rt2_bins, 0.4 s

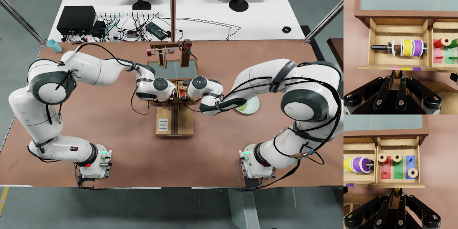R 369 -111 66, 21 2 -98, 7 -100 -1, 21. L 361 75 66, 21 1 -98, 7 -100 0, 21. Camera -110 8 1027, 37 1 -93, 0 -100 -1

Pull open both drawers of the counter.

0 128 129 128 129 128 128 255 128 128 128 128 128 128 255
